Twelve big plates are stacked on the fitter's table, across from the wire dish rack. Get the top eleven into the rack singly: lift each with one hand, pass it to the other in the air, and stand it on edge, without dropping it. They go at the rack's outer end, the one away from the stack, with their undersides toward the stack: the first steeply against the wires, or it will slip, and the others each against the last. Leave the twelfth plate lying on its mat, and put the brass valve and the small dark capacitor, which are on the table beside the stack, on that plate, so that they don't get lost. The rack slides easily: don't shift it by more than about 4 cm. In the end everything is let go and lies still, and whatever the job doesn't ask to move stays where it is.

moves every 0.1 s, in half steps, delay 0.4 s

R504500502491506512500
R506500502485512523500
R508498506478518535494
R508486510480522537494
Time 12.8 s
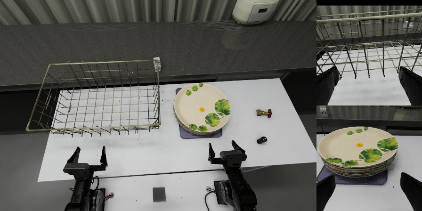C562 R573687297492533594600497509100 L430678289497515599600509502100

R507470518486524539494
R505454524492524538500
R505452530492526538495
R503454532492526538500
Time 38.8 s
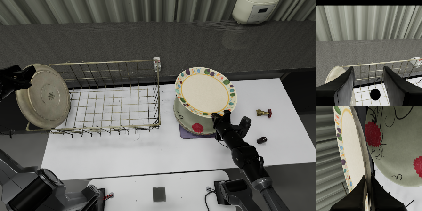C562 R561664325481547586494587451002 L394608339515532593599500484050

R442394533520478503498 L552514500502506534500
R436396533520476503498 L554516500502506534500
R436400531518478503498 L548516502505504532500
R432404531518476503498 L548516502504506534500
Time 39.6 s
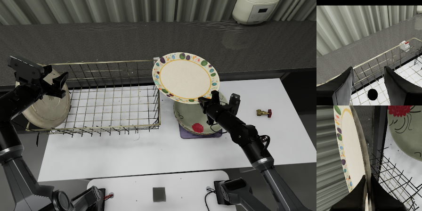C562 R542647334459545579507588453002 L422609336523536590588531465050

R427418521516474507498 L538518506511506533500
R423420518514474509498 L538518506511506533500
R417422518514472509498 L542518504512508535500
R425422515514476511498 L536516506513506533500
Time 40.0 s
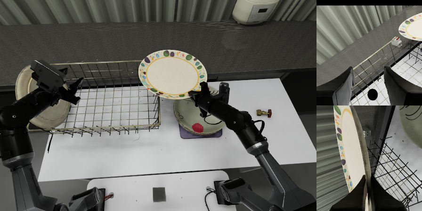C562 R530644338448549570517586453002 L435612333528538588578544456050

R421424514512474511498 L536516506515506533505
R419426512510474510498 L536516508517508533505
R421424510509474512498 L534514510517506531500
R444424499511482515498 L513508517515500523500
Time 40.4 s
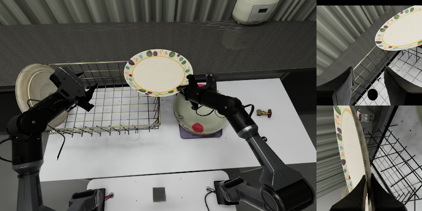C562 R519643343439552561527585454002 L446615330532540586566555449050

R452422494513486517498 L507504518515498519500
R456418494513486517498 L505502518517498517500
R456416494513486517498 L507500518517500517500
R458416490513488517498 L503500518517498517500
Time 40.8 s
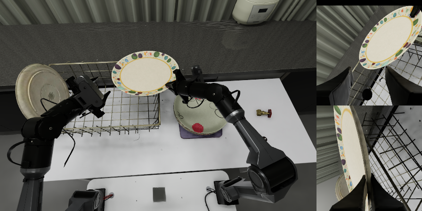C562 R508645347434555550535582455002 L456619327536542583553564444054

R465416486513490519498 L499498520517498517500
R467418484511490519498 L497496522517496515500
R469418483511490519498 L495494522517496515500
R469418481509490516498 L497494522517496515500
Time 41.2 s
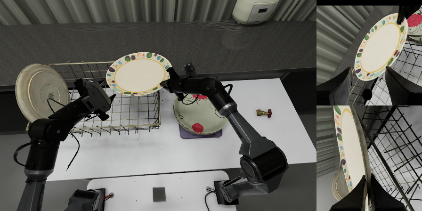C562 R503646350431556546538582456002 L460620326538543582548567443054

R469420481509490516498 L497494522517496513500
R473420477509490516498 L493492524516494511500
R481420475509494516498 L489490526516492509500
R485420473511494519498 L485490527516492509500
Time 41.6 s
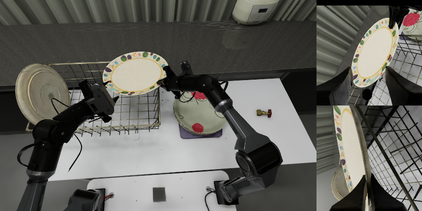C562 R500646351430556544539582457002 L462621325539543581543569442054

R485420473511494519498 L485488527516492509500
R487420473511496517498 L483488527516492509500
R487420473509496516498 L483488527516492509500
R489424475509496516498 L487490525514492507500
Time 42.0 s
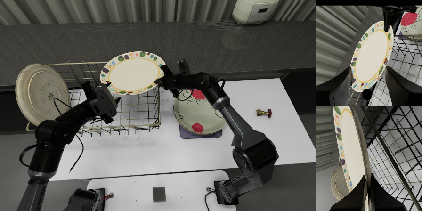C562 R499646352429557542540581457002 L463622324539544581541570442054

R493434484509498514498 L491492520510494504500
R498454494508500510498 L493496516506496502500
R500480500506502504498 L498498510
R502498504 L498500504
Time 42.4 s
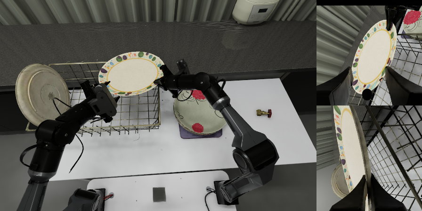C562 R497642349426554541538583459002 L462621326537541583541574446054

R502504506
R502506506
R502508504
R502508502
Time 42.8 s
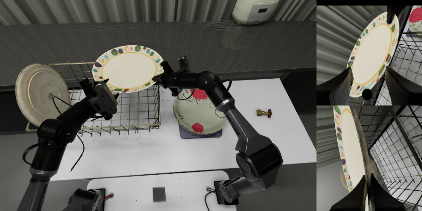C562 R496635348424549542534586462002 L461620327535540585541575448054

R502506502
hold
hold
hold
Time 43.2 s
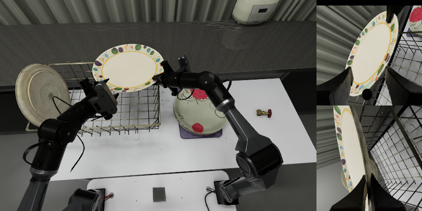C562 R496636349424549543534586462002 L461621328535540585541575448054

L527508489506510508500
L553518478509518518500
L555518475509520520500
L557514471511520521500
L564514467513522523500
L555510473513520519500
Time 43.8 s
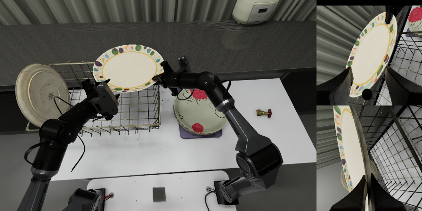C562 R497636349424549543534586462002 L465623326537540584535577447054

L544514508509510512488
L536518542506504506488
L535524560504500502494
L535524564504500500490
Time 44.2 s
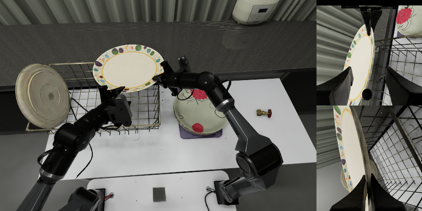C562 R497636349424549543534586462002 L476627322543541580518583448054

L533514564506500500490
L526500547506500500484
L517490533506500498489
L505482514508500498485
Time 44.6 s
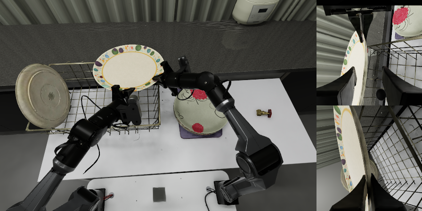C562 R497636349424549543534586462002 L482633329543543580516583447038

L502480506506500498489
L500482500506500500494
L500486498
L500486498
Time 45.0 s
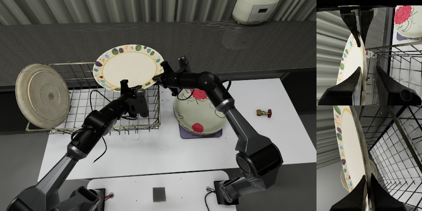C562 R497636349424549543534586462002 L485636336543542580516584448018

L500486498
L500486498504502500488
L500488498502502498488
L500494496
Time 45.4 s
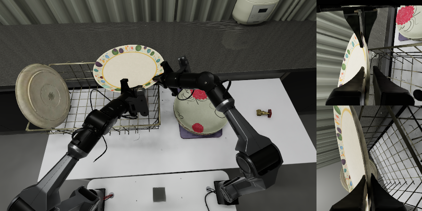C562 R497636348424549543534586462002 L485635336543541581516584448013

L500494496
L500494496
R500498502500500500520 L500494496
R500498502500500500520 L502496496
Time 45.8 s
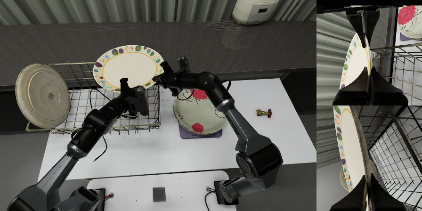C562 R497636348424549543535586462002 L485635337543540581516585449003

R498502500500500500513 L500494496
R498510496 L500492500
R500510498 L500494500
R500510498 L500494500
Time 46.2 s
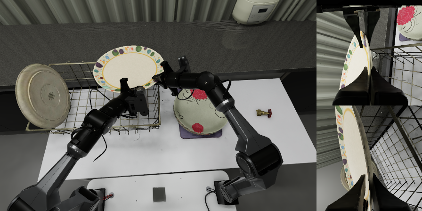C562 R496635349424548544533587462020 L485635336543541580517584448003

R500510498 L500494500
R525494485498498498505 L500494500
R547480470498498498505 L500494500
R541484472 L498494500
R546480466 L474482501499492486498
R552480462496496496500 L450472500495486472498
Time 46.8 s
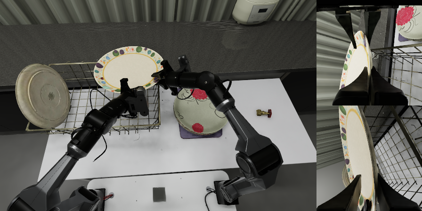C562 R497634349424548544533587462023 L485635336544541580516584448003

R558514459490504492506 L432466501492480462498
R556554461487510487506 L424462500490478457498
R539568472485508487500 L444470499491484468498
R541578482483512485500 L446472498491486468498
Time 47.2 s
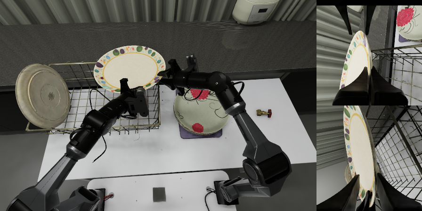C562 R505627345424546546531588464026 L483633335544540581520583448003

R549582482483516485500 L442472495490484465498
R541572486485514487500 L452476496489488469498
R545576486485514487500 L448472496489486467498
R549582484485516485500 L444468493490486463498
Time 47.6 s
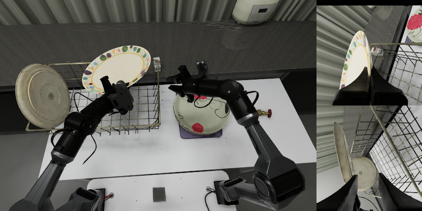C562 R513631338428550548533585459031 L472627335542535584541575448003

R543574486485514485500 L458468494491490468498
R545578484485514485506 L458460490494490464498
R551586482483516485506 L455454488494490458498
R545578488485512485500 L465462488494494462498
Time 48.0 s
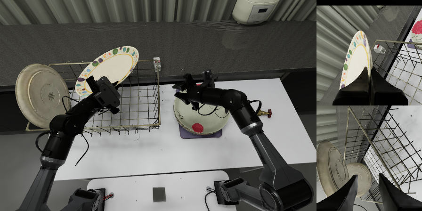C562 R520639334435556551532582453031 L463623334540534585556564448003

R547582486483514485500 L463460488496494460498
R551586482483514483500 L461456488496494456498
R545580484483512485500 L472464491496498462498
R547584484483514485500 L466462492496498458498
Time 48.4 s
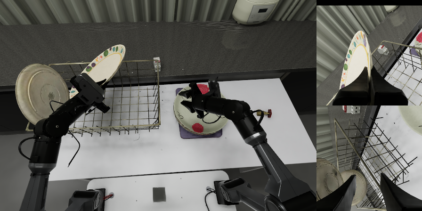C562 R526647331442561554532578447036 L453617332538529588570553452003

R553590480483516483500 L460462492496496454498
R545580484483514485500 L470468493496500458498
R549584482483514483505 L464472496496498456498
R553590478483514483505 L456474500496496450498
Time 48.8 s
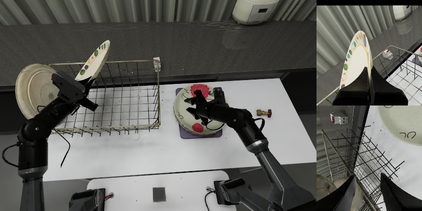C562 R532654327448565556531575441036 L445611330536523590581541457003

R547582482483512483500 L470480503496500454498
R549586480481512483500 L460488508494498452498
R555590479481516483500 L449496514492496450498
R547584480483512483500 L461502514492500454498
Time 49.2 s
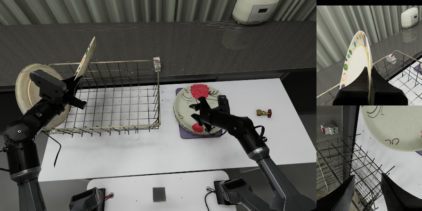C562 R539663324456569557528571436041 L436607329532519593589527464003

R549586478483514483505 L453510518492498452498
R553588476483514481500 L447516520492496450498
R549582478483512483500 L457516518492500454498
R551586478481512483500 L453526518492498452498
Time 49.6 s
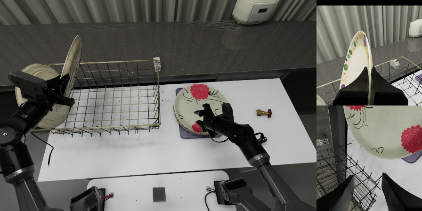C562 R546671320463573558525567431041 L425606329525516595596512473003

R553588476481514481500 L449536520490496449498
R551584476483514481500 L455534518492498452498
R553586478483514481500 L453540518490496451498
R553586480483514481500 L453542516492496452498
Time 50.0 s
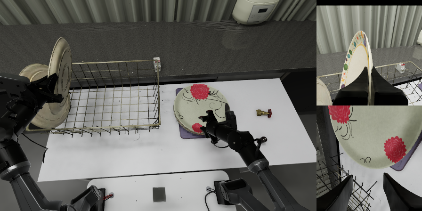C562 R552679317470576558522565427045 L414609331518517597598498482003

R551584482483512483500 L457542516492496452498
R537570484483508485500 L477530513496500460498
R530566493483504485505 L485524511500502464498
R526566499483504485505 L488522509500502466498
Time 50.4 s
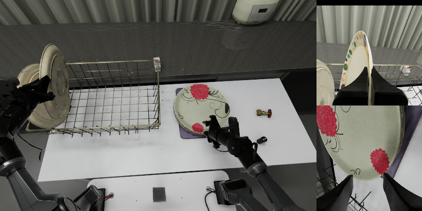C562 R558687315479578559517562423045 L404615332511521597598484492003

R524566499485502485500 L488524509500502466498
R522562497485502487500 L490522510500502466498
R520558495485500487500 L496518508501504468498
R518554493485500487500 L500514508501504470498
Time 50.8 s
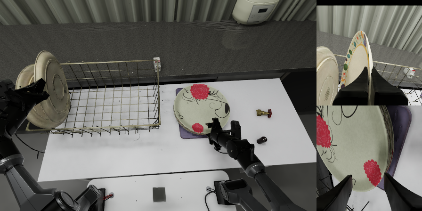C562 R562691315484579559513561422050 L398620333507524597597475499003

R518554493483498487500 L502514508503506472498
R518554491483498487500 L502514508503506472498
R516554491483498487500 L502516508501506472498
R517550489485498487500 L502512506503506474498
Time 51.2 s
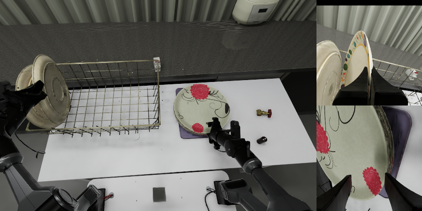C562 R563694317487579560511561422050 L394623334504526597595470504003

R515548487485496487500 L506508506503506476498
R513546485485494487500 L508504504505506478498
R511544482482494489500 L510502504505508478498
R511542482482494489500 L510502504505508480498
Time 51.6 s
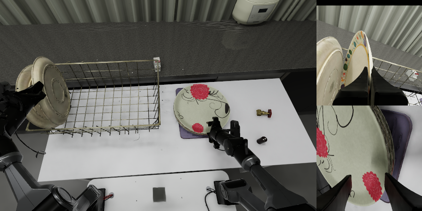C562 R564696319489579560510561421050 L392625334504527596594466506003

R511542482482494489500 L510502504505508480498
R511542482482494489500 L514500505505508482498
R509538482484494489500 L518496505505508486498
R507528484488496491500 L518494503504508490498
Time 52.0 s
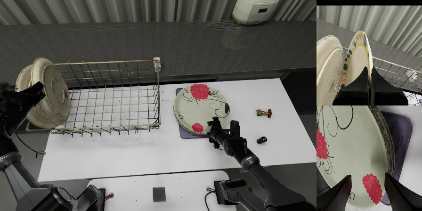C562 R564696319490579560510561421050 L392625334504527596593464507003

R504512490494498496500 L514494503504506494498
R500504496 L508496500
L504498500
hold
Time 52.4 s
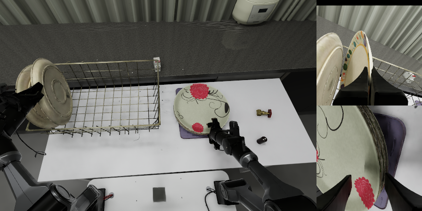C562 R566701317492583555515555418050 L392626334506526596591459505003

hold
hold
R500522492 L478518501494510508498
R503542486498502500500 L456534502487518513498
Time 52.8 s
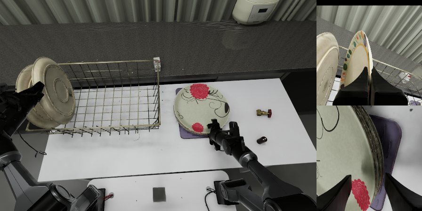C562 R566702317492584554515555418050 L393625334508524597590457503003

R502548494 L444538503485522511498
R500540506 L446536503488524507498
R498530510506498500500 L468530501492518506498
R498528502 L490526498498514504498
R503534478 L494512496500506506514
R508540456 L490500496502502506509
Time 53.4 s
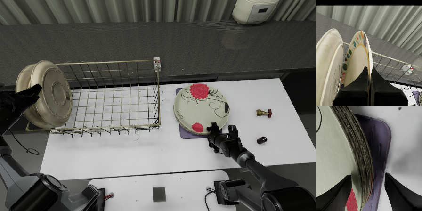C562 R566708316493584554514555417050 L384632336517531593592460497003

R509532444498498498500 L480500497500498502505
R511526434498498498500 L472504495498496500500
R513524427496500498500 L466502494498494502500
R514524423496500500500 L464500494498494502500
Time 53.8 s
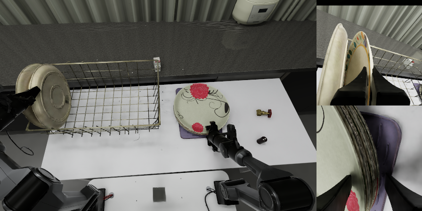C562 R566709318491580560514560421051 L382635336521532592592461492013

R511520434498500500488 L466496494496494504500
R508518446500500500488 L470492495496494504500
R508518460502500498478 L476490495496494504500
R507518468502500498483 L480490495494494504500
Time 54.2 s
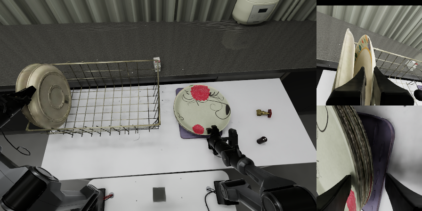C562 R566707313490574567513568427051 L377634335518531593593463495012

R507508480504500500476 L482476495494492504500
R505498486504500500483 L482462493494490506500
R503500484498500500488 L484442493494486504506
R503504484 L486430493494484502506
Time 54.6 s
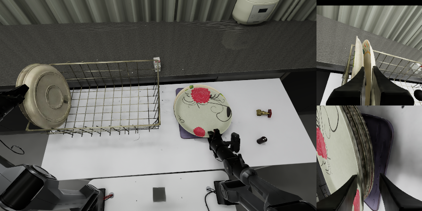C562 R567704312489565575512576436026 L372631335514531594594466497012

R503504486494500498500 L488426493494480498500
R503504486494498498494 L518446493496490510500
R503504488492498496494 L548466496497500520500
R503508488492498496495 L556482499497506526500
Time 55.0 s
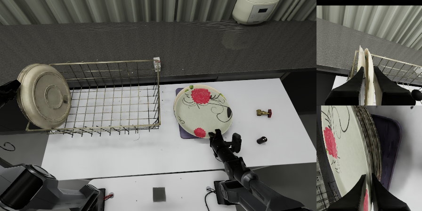C562 R567701312488561578510579440006 L370621335508532594595469503017

R503500486494498496496 L566484497499508530506
R503486486500498496496 L568488497498508534506
R503484488 L556492499499506530500
R502462510506502500497 L550492498501504530500
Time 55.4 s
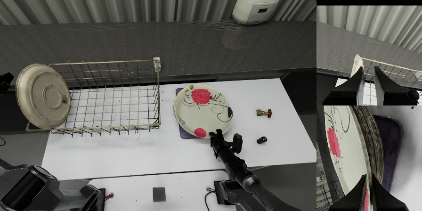C562 R567699312488560579509580440004 L376612335506533594597475503017

R501440530512506507497 L548496500501504530500
R500424544518508511497 L548498500501504530500
R498412548519508513498 L550500500503504532507
R496398552523508515498 L550502500503504532507
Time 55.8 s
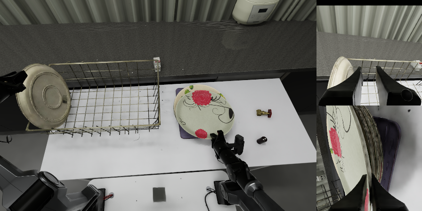C562 R567697310489560579509580440004 L389610334510534594599489493023

R495382558531508517498 L548504500503504530500
R489366562535506518498 L548506500503504530500
R485358561537504518498 L546508500503504530500
R483356557537502518498 L544510502503504532500
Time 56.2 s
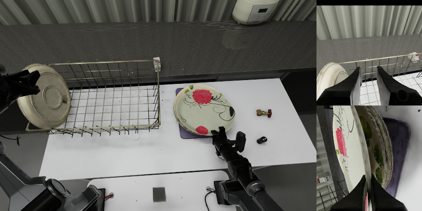C562 R567691313489561579505580440002 L401608334513534593599505484029

R476358553535498516498 L542512502505504532507
R468356549533492516498 L542514504505504530506
R466356546533490514498 L538514504505504530500
R458358546532486511498 L538514504507504530500
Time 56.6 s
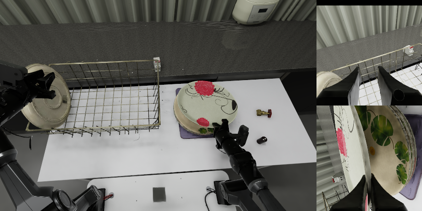C562 R566679320489554583497583445002 L414608332518535592595520474029

R452364546530482509498 L536516504507506530500
R450368544528480507498 L536516506507504530500
R446374544528478505498 L534516506509504530507
R442378541526478503498 L534516508509504530507
